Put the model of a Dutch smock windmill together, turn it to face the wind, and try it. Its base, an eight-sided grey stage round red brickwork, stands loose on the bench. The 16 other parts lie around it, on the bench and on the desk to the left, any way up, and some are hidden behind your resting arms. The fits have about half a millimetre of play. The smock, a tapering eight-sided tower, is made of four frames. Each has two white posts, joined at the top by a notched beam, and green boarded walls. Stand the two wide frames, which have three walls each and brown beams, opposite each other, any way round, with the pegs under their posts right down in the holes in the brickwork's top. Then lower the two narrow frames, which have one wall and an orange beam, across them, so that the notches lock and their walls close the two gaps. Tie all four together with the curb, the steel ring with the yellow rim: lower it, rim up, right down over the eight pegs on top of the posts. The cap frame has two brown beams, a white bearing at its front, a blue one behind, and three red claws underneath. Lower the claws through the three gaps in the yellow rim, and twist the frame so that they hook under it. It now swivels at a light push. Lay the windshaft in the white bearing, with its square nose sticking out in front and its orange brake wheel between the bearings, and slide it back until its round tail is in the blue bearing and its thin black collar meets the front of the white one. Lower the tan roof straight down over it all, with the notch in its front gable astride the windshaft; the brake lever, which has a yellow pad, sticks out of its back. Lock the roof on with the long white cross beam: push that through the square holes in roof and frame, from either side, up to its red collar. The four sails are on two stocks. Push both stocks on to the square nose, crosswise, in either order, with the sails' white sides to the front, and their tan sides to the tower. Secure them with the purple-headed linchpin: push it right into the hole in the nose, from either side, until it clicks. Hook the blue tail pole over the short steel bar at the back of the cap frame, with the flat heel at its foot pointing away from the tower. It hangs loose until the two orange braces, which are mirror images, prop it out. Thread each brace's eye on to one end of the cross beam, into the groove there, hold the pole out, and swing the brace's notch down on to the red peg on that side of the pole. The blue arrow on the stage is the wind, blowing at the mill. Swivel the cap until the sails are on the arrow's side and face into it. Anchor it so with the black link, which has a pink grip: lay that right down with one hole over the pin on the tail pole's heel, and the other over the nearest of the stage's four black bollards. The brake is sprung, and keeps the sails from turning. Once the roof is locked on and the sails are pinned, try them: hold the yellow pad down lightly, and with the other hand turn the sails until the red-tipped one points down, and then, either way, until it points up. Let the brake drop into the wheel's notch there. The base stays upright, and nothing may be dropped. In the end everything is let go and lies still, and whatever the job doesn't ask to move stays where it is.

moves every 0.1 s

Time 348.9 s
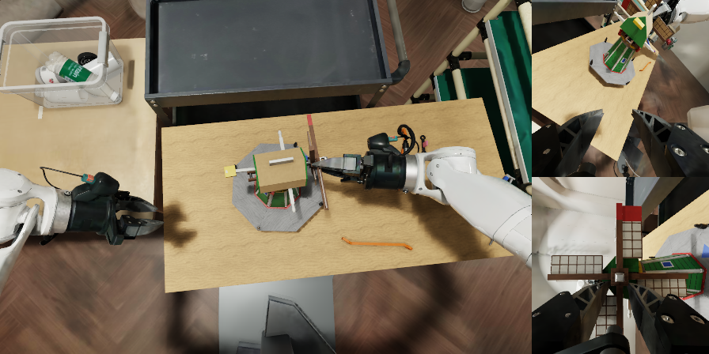C576 R523658291402517511517599501024e605599225 L442664267571570501550450430042e388604189

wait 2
R505500500
R510499499
R521498497
R529496496
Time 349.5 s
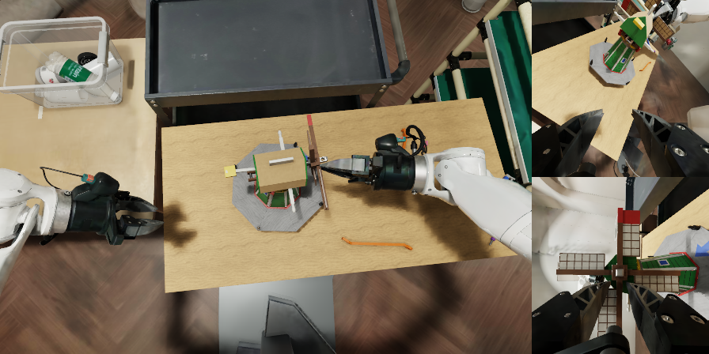C576 R529657290402516511517599502024e607599223 L442664267571570501550450430042e388604189

R533500494499502497515
R533504491498503494515
R531508487496502493509
R530510485496503492500
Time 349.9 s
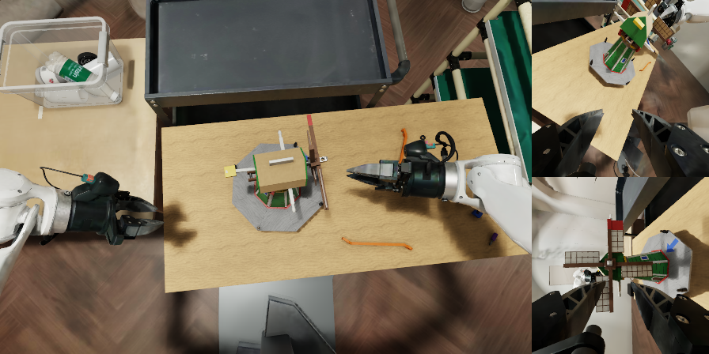C576 R543660287404526514526597497039e613597216 L442664267571570501550450430042e388604189

R530511485496503491500
R529510485496503491500
R529510487496503491500
R530511486496503491500e508491483
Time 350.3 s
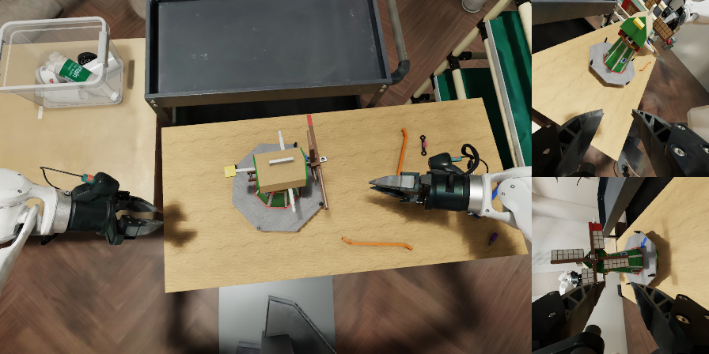C576 R556665281410540517539592490039e618594207 L442664267571570501550450430042e388604189

R530511487496503490500e506490484
R530511488495504490500
R530510489495504491500
R530511489495503490500
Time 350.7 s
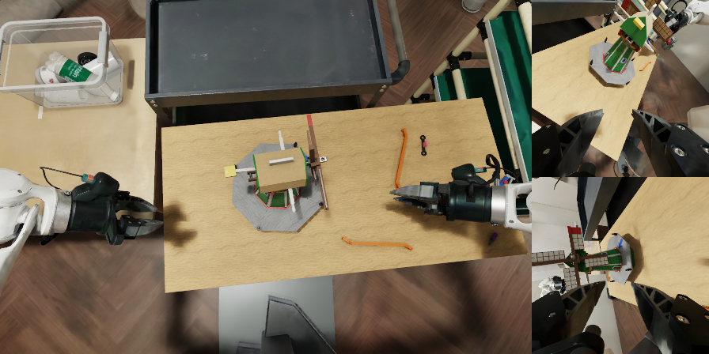C576 R570670277418555518552584482039e621592200 L442664267571570501550450430042e388604189

R531511490495503490500
R531510491496504490500
R532511491496504490500e501491492
R530510491495504490500e499486498
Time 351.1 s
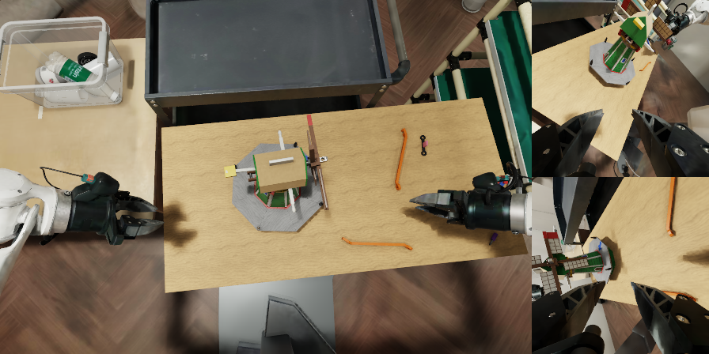C576 R583675273429568518563573474039e623590196 L442664267571570501550450430042e388604189

R532511491495504489500
R532511491495504490500
R532512491495504491500e497488502
R533512490495503490500
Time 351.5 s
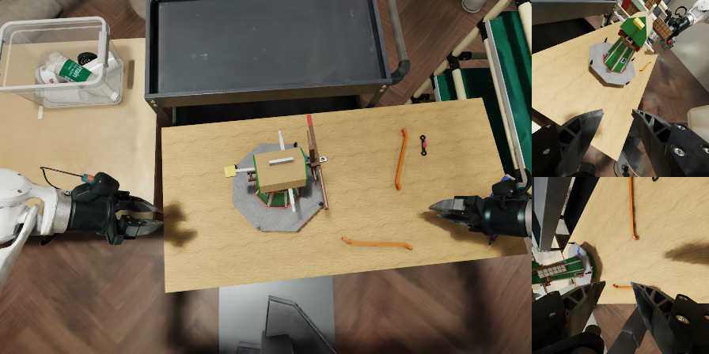C576 R597680270441579516571561465039e622586196 L442664267571570501550450430042e388604189

R533511491496503490500
R532512491496504490500
R533512492495504490500e491483515
R533512491495503490500e488482520
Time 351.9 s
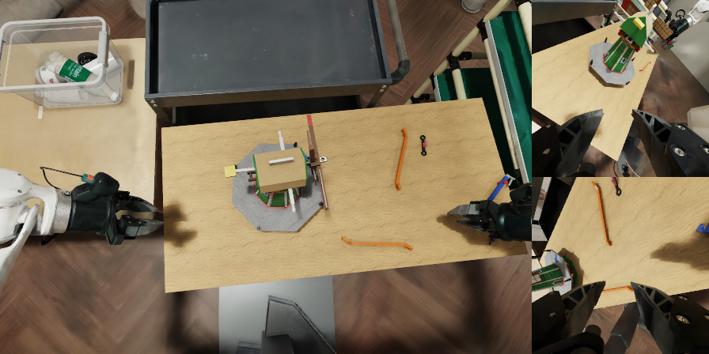C576 R610685267454588514577548458039e620582199 L442664267571570501550450430042e388604189

R534513490495503490500
R533514489495504491500
R533514492495504490500e491496517
R533514493495504490500e490497521
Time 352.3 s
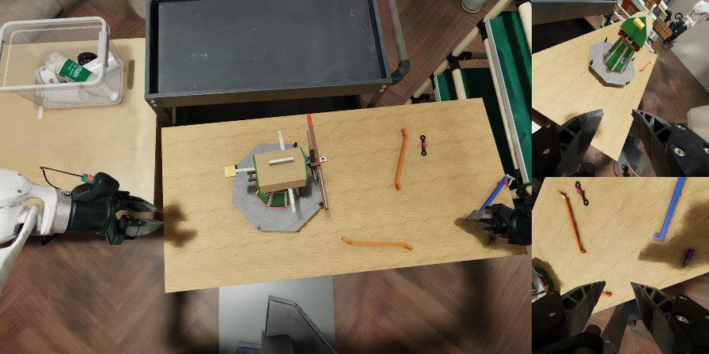C576 R624690264467594511581534451039e616580204 L442664267571570501550450430042e388604189

R534514492494503490500
R534515491494503491500
R533514494495504491500
R532513494496504491500
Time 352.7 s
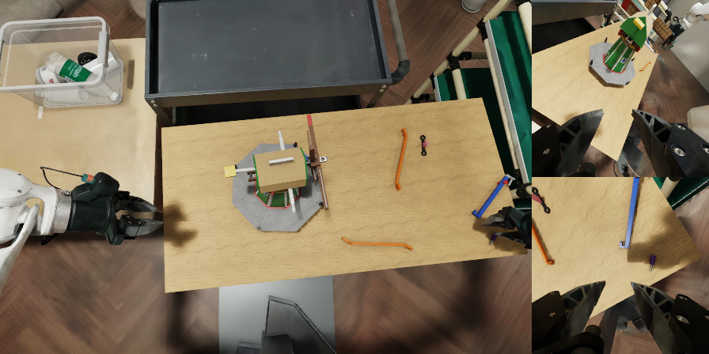C576 R638696261481598505581518445039e614582210 L442664267571570501550450430042e388604189

R519508497498502494500e493504514
R516507498497501495500e492505515
R521508496496501494500
R521509495497502494500
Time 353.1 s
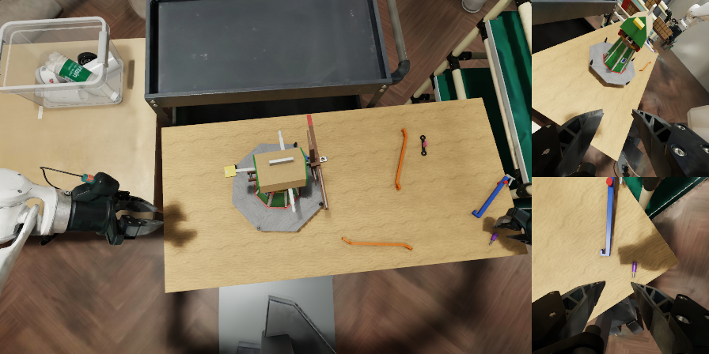C576 R646700260490599502581509442039e612585215 L442664267571570501550450430042e388604189

R510505499499501497500
R508504500499501498500
R510504499498501497500
R510504499498501497500
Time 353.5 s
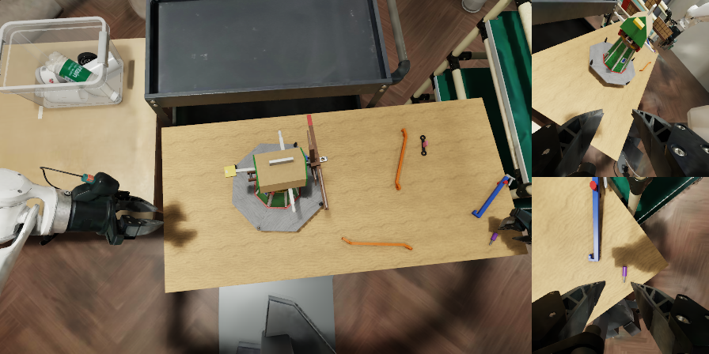C576 R651701259494600500580504440039e611588217 L442664267571570501550450430042e388604189

R507503500
R506503499499501498500
R505503499e496502505
R505502500499500498500
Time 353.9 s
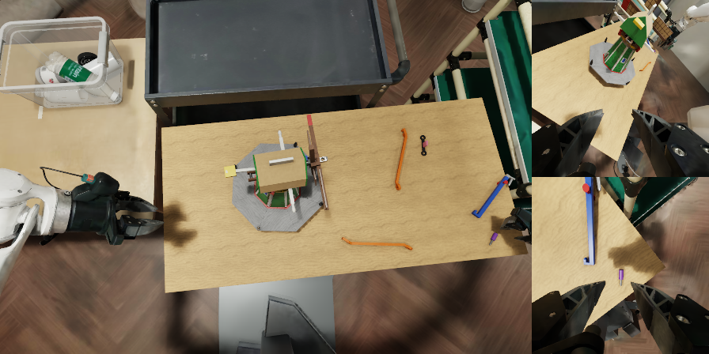C576 R653703259496600499580502439039e611590218 L442664267571570501550450430042e388604189

R507502498
R506502498
R503502499
hold
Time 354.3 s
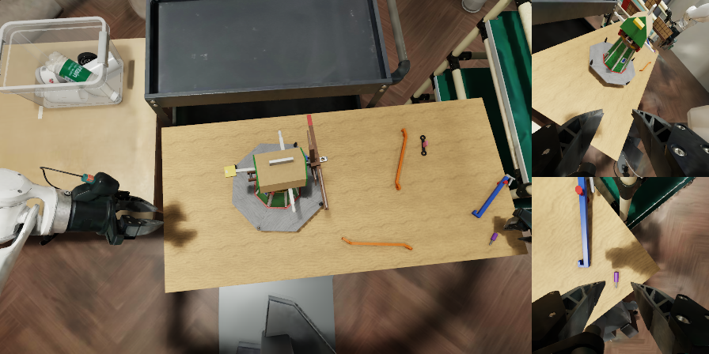C576 R655703259498600498580500440039e610591219 L442664267571570501550450430042e388604189

hold
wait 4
R498513500500500499492
R497526501500499498492
R496530500500499499495
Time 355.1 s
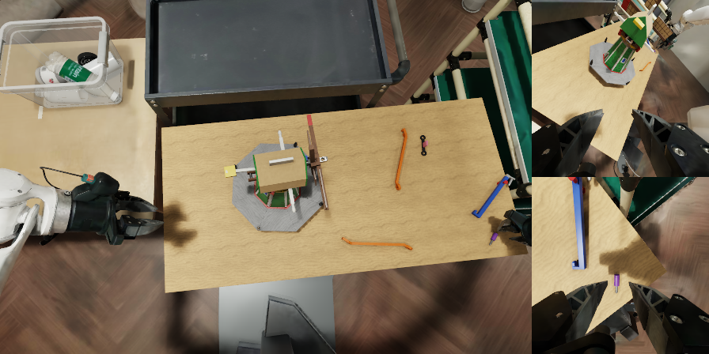C576 R654710259499600498580500440033e610595220 L442664267571570501550450430042e388604189

R498527501
R500518501
R500510501e503511496
R500504502e504505495
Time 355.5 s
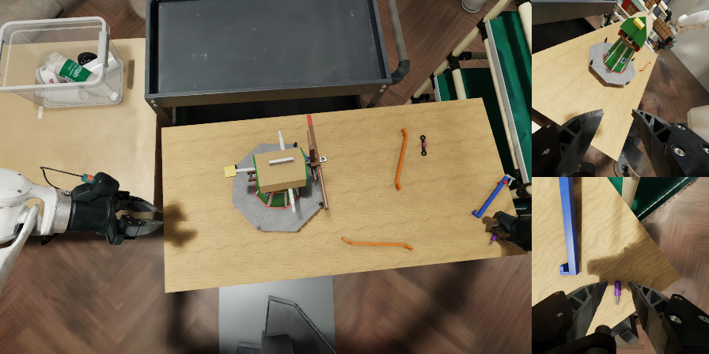C576 R654717259499600498580500440032e610601221 L442664267571570501550450430042e388604189

R500502501
R500501501500499500468
R499500500500499500468
R499500501500500500482
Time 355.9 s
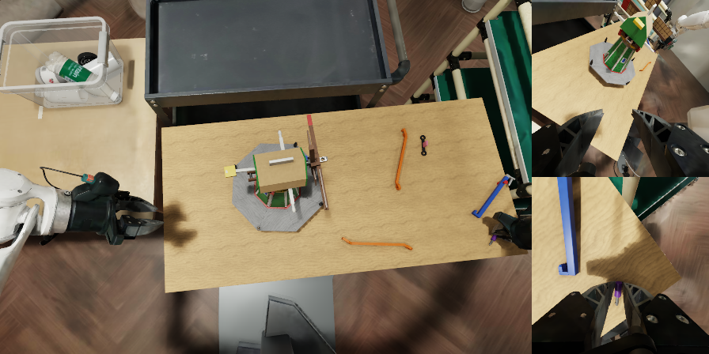C576 R654717259499600499580500440009e610602220 L442664267571570501550450430042e388604189

R500500501500500500491
R500500500500500500492
R499500501500500500492
R499489501
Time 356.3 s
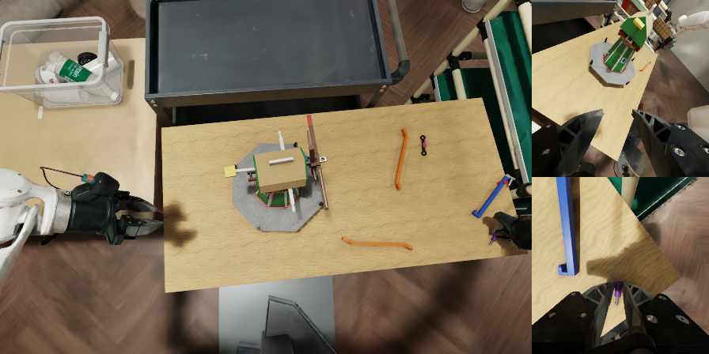C576 R654716259499600499580500440009e610601220 L442664267571570501550450430042e388604189

R499477501
R500472500
R500473499
R500485500
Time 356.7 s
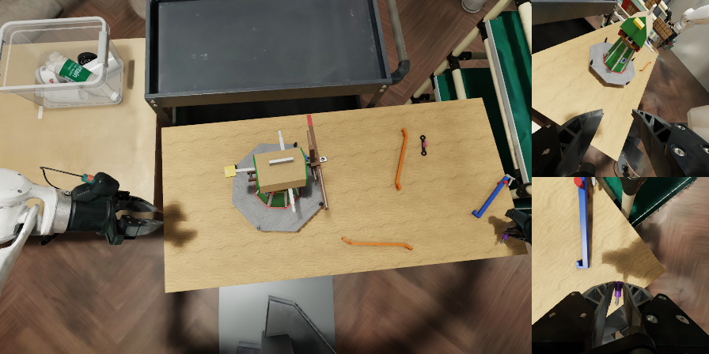C576 R654706259499600499580500440009e612593217 L442664267571570501550450430042e388604189

R500496500
R499501498e503500496
R499501498e503500496
hold
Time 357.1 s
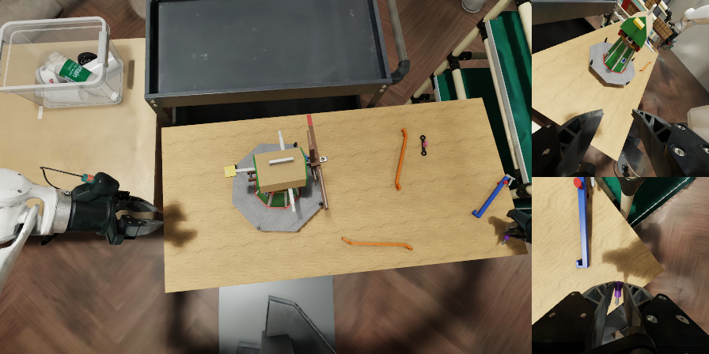C576 R654706259499600499580500440009e612592216 L442664267571570501550450430042e388604189

hold
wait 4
R493496503502497501492
R486493505505494501492
R478490507508492502492
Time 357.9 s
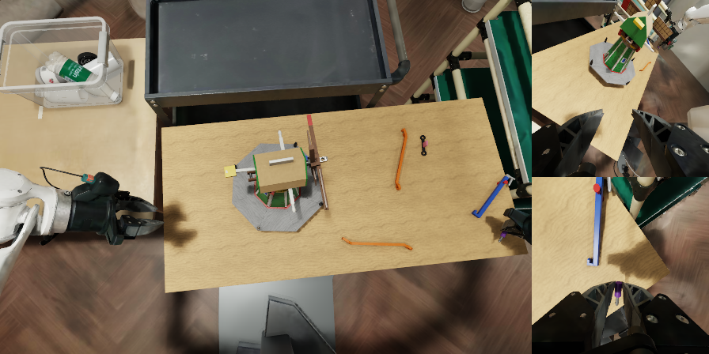C576 R650704261498600504584504446009e613588213 L442664267571570501550450430042e388604189

R471487507510490504492
R468486509511489505492
R469486509510489504492
R469486509510489504492
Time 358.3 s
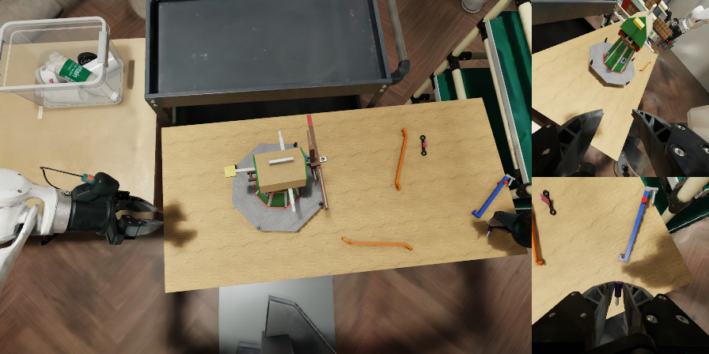C576 R637698265491598518591516462009e616579205 L442664267571570501550450430042e388604189

R469486509510489504492
R469486508510489504492
R469486509510489504492
R469487508510489503492
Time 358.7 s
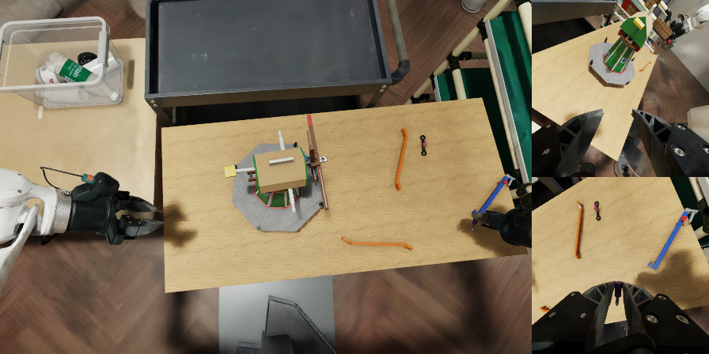C576 R624692269481593531595525481009e617575199 L442664267571570501550450430042e388604189

R469487508510489503492
R469486508510489504492
R471485508510489504492
R471486508510489503492
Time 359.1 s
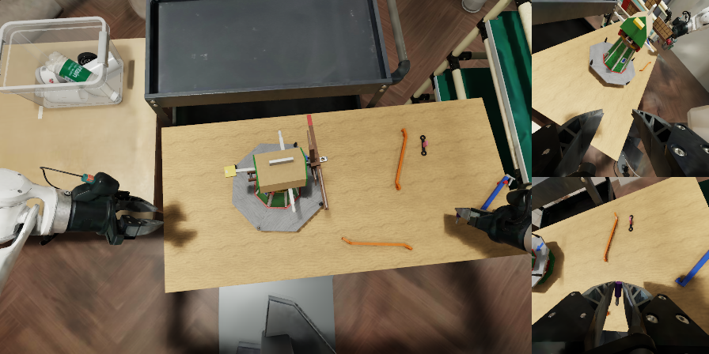C576 R611686273470586541595532502009e618572195 L442664267571570501550450430042e388604189

R470486509510489503492
R470486508510489503492
R471486508510489503492
R470487508510489504492
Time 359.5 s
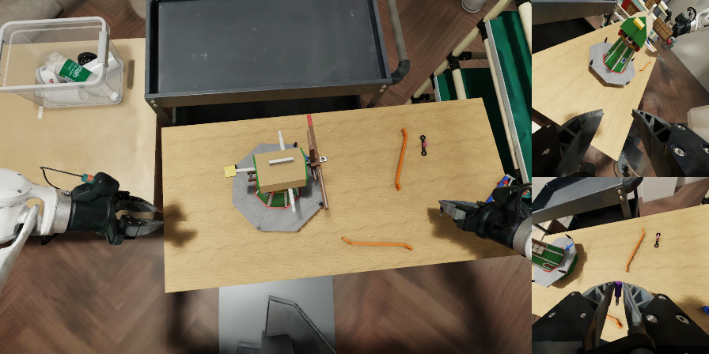C576 R599680276459578547591535522009e618571193 L442664267571570501550450430042e388604189

R470486509510489504492
R469485509511489504492
R469485510511489503492
R469486509510489503492
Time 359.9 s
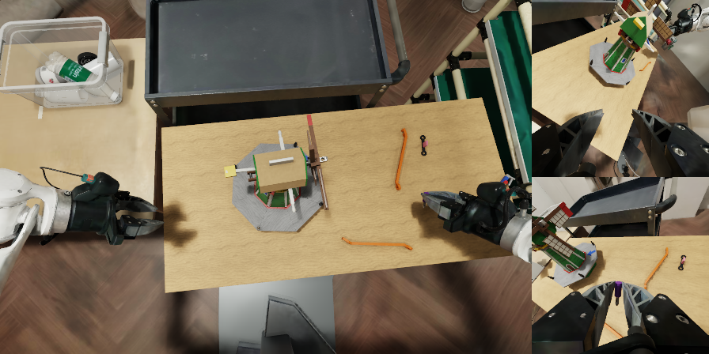C576 R586673280447568551584534543009e619573192 L442664267571570501550450430042e388604189

R469485509510488504492
R470487508510488504492
R471487509510489503492
R471486510510489503492
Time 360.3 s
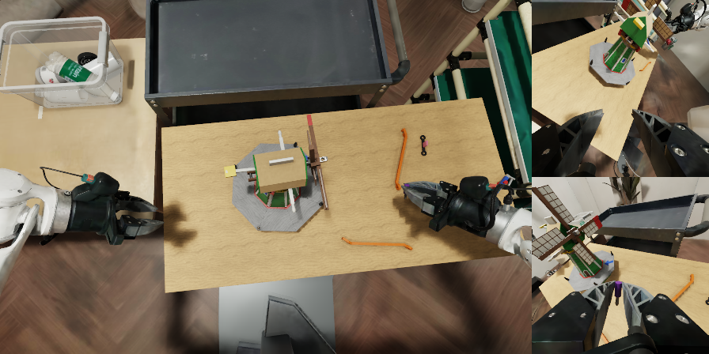C576 R572667284434557550573530562009e620577193 L442664267571570501550450430042e388604189

R471486510511489504492
R472486509511489504492
R472487509510489503492
R471487510510489503492
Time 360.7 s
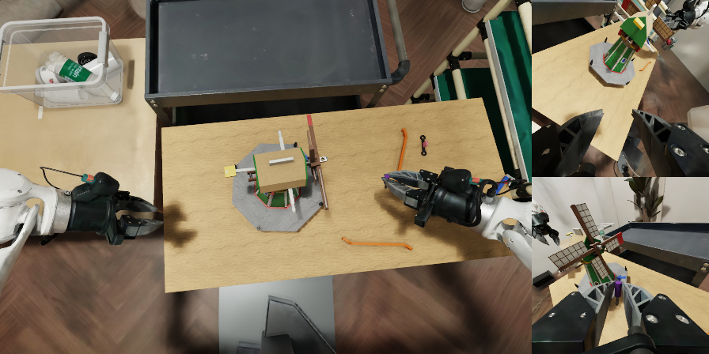C576 R559660287423545546559523577009e620581197 L442664267571570501550450430042e388604189

R471487509510489503492e497509515
R472487509510489503492e496508516
R472487509510489503492
R471488509510489503492
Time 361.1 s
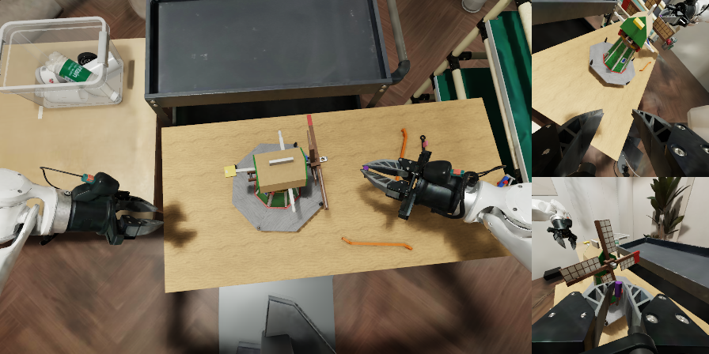C576 R547654290414534538544513589009e617583205 L442664267571570501550450430042e388604189

R471487509510489503492
R472488509510489503492
R474488509509490503492
R485494506505494501492
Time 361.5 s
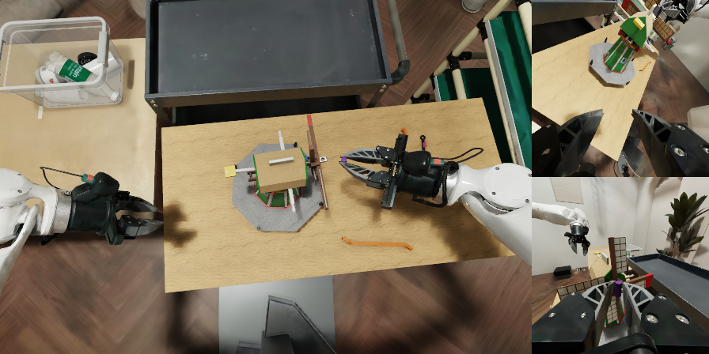C576 R535649293407525528530502595009e612583214 L442664267571570501550450430042e388604189

R487495506505495501492e496507509
R486494506506494502492e495508510
R486493505505495502492
R489495504504496501492
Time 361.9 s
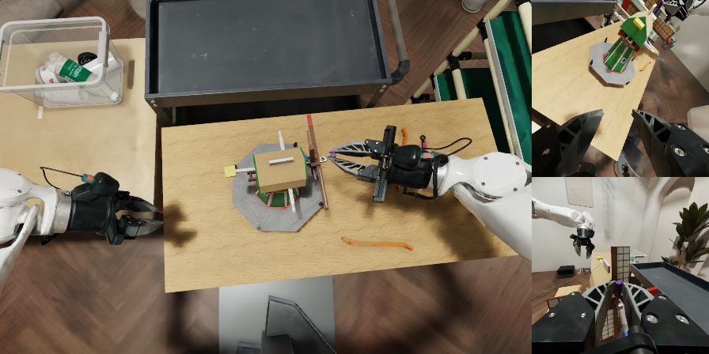C576 R529646295405521523522495597009e609585218 L442664267571570501550450430042e388604189

R493497503502497500492
R495502503502498500492
R496504503502498501492
R496506502502498501492
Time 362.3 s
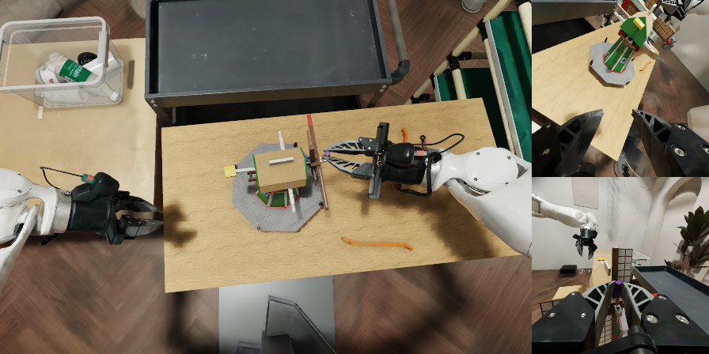C576 R527646296404519520519492598009e607587221 L442664267571570501550450430042e388604189

R496504503502498501492
R496504502502498500492
R496504502502498500492
R497504502
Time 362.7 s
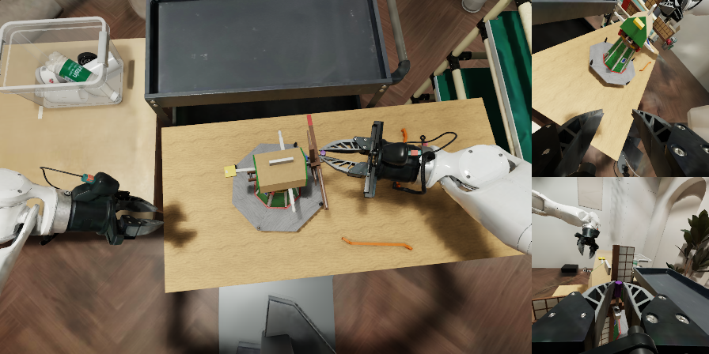C576 R525648296403518518516490598009e605588224 L442664267571570501550450430042e388604189

R499503501
R500501501
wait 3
R500500500500500502492
R500501500501500503492
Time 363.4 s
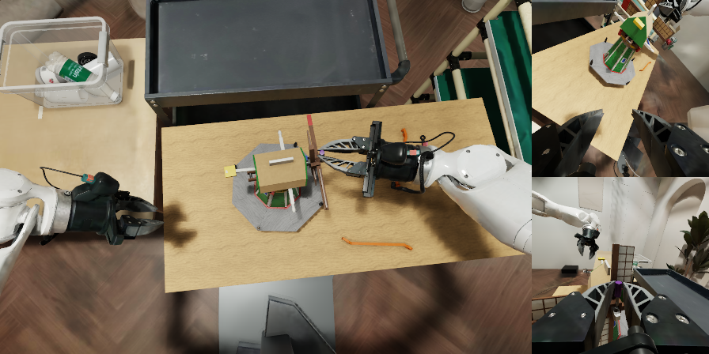C576 R525648297403516518516490598009e605589224 L442664267571570501550450430042e388604189

R501504500500500502492
R501505500500500502492
R501505500
R501505500
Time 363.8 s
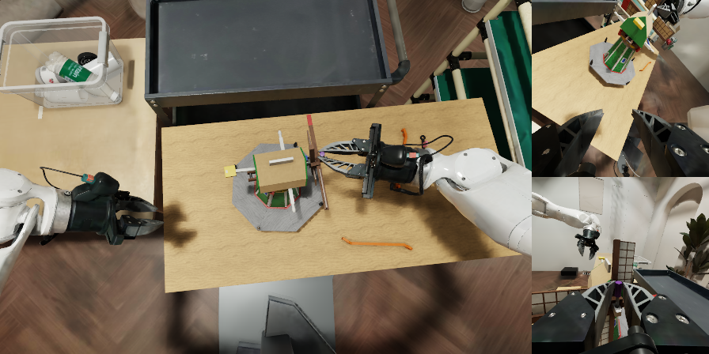C576 R525650297403514518516490598009e605591225 L442664267571570501550450430042e388604189

R501505500
R501506500
R501506499
R500508498e503509498
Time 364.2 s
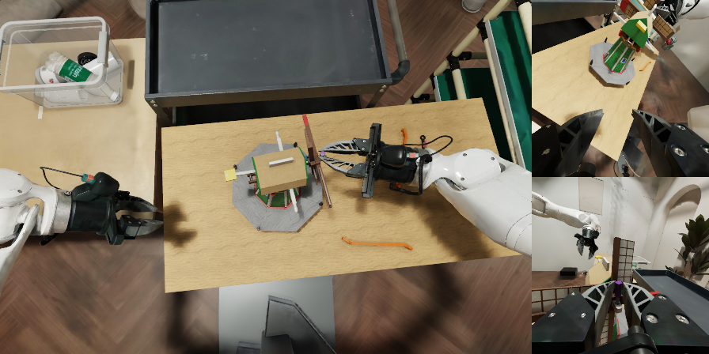C576 R526651297403514518517489598009e605592225 L442664267571570501550450430042e388604189

R501509498e503510498
R500500500
R500500500
hold
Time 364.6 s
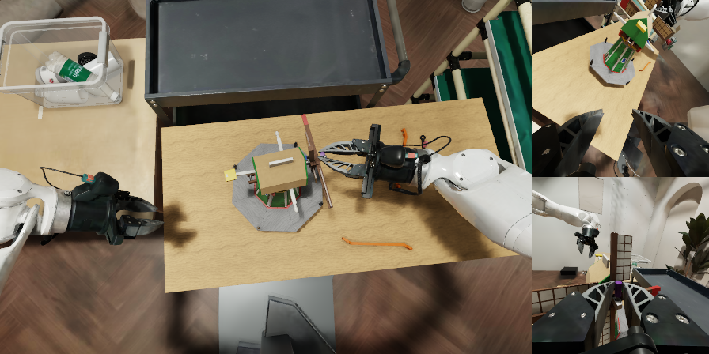C576 R526652297403514518517490598009e605594225 L442664267571570501550450430042e388604189

hold
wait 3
R500501500501498500492
R500501500502497499492
R500502501502497499492
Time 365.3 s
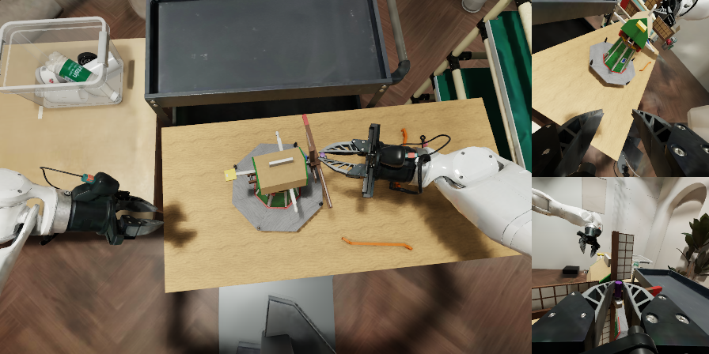C576 R526652297402514515513488598009e604595226 L442664267571570501550450430042e388604189

R500502501502496499492
R501502501501496499492
R501501501
R501502502
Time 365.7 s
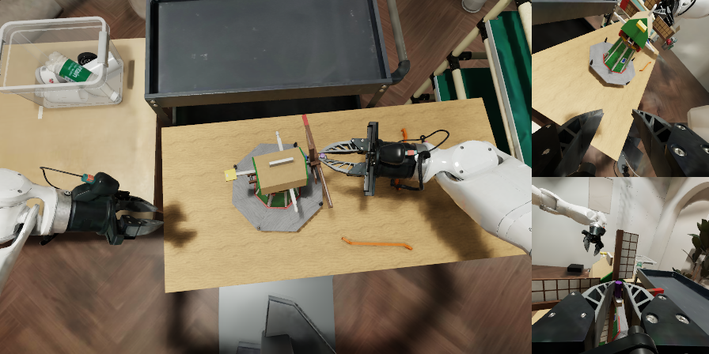C576 R526653297402515511509486599009e603596227 L442664267571570501550450430042e388604189

R501503501
R501503501e503507498
R500502501e503506497
hold
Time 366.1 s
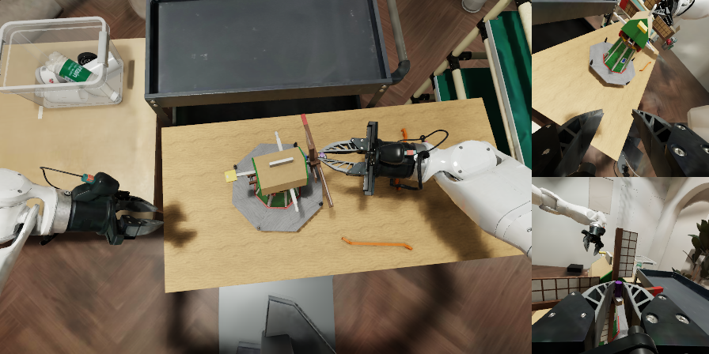C576 R526654297402514511509486599009e603598227 L442664267571570501550450430042e388604189

hold
R501502500
R501502500
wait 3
R501501499500500499514 L506497502501501502463
R500501499500500499507 L511494505502503505463
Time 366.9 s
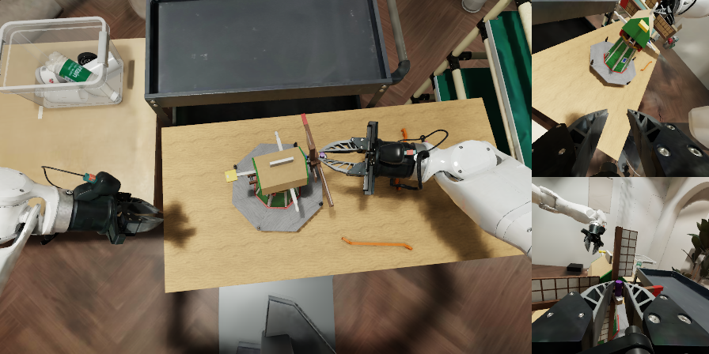C576 R526654297402515511509486599014e604598227 L443664268569572500551451429018e389603190

R504499499 L520489508505506507478
R508497499 L525486511506507509500
R517496499 L528485511506508509500
R523495499 L529485512507508509505
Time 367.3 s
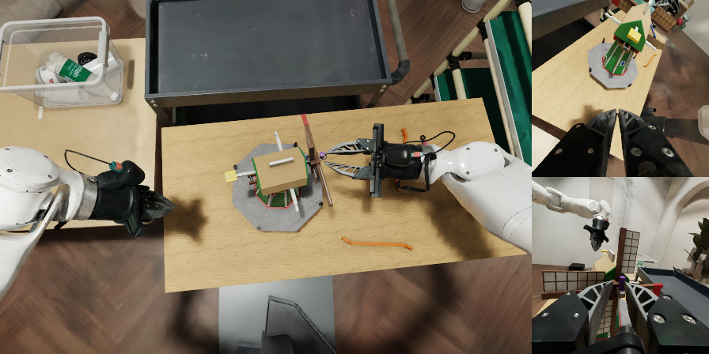C576 R530654296402516510508487599016e605598226 L452659272559581500550463422001e391602196

R518495509499504500490 L528485512506507509505
R510495518496507500490e502504498 L528485512506508509500
R497496524495508500500e498504502 L529485512507508510500
R489497527495508500500 L529485511507508510500
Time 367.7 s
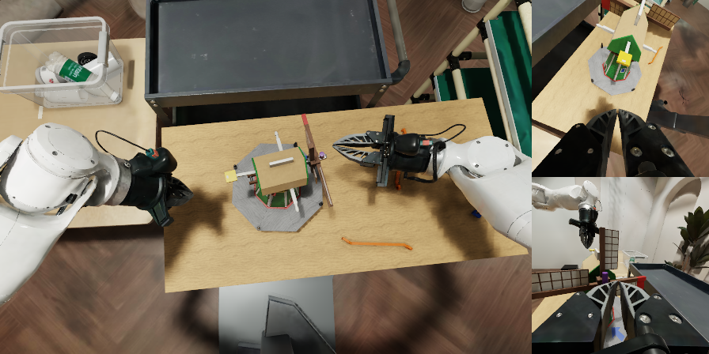C576 R533654304403518519518493598002e605599225 L462653278547588502547477415001e395598206

R483499526495508500500 L529486511506508509500
R484498527495508500500 L528486511506508510500
R491498514497504500500 L526485511506507509500
R497496505 L523483511506506507500
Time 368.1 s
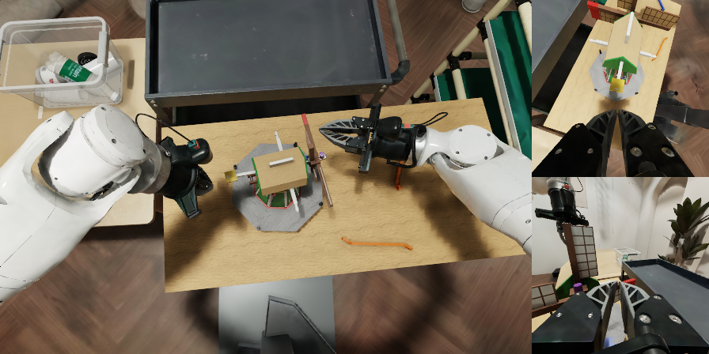C576 R527654311405520525526499597002e602599228 L472649282535593504540489409001e402589215

R501497501 L518488509504505506500
R501497501 L510493505502503504500
R501498501 L509495503502502503500
L508496503502502503500e511482504
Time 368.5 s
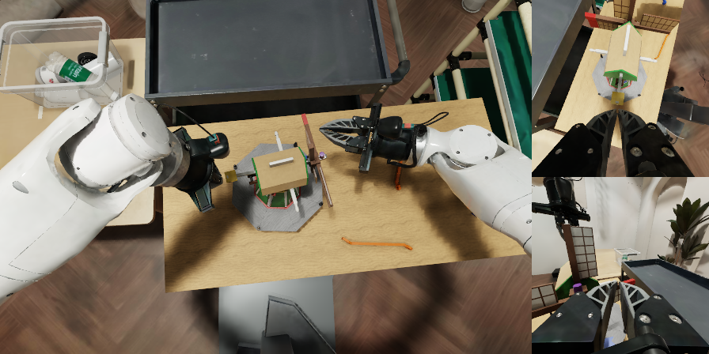C576 R527654311405520526526499597002e602599228 L476647284530595506537494407001e407583218

L509495503502502503500e512481504
L507492504502502503500
L506494503502502502500
L506497503502501502500
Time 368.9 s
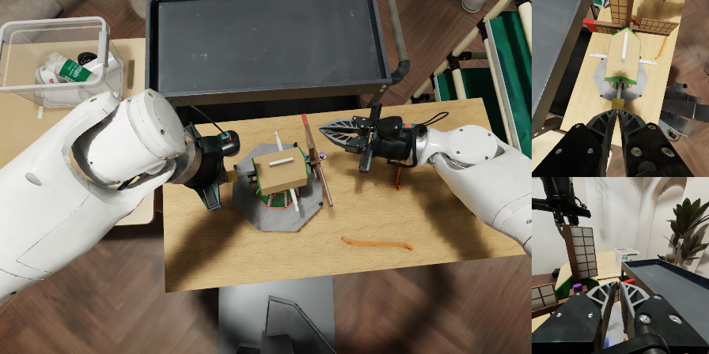C576 R527653311405520526526499597002e602599228 L478645285527596508535498406001e411578220

L505498503501501502500e510484501
L506497502501502502500e512480501
L504494504502501502500
L503496502
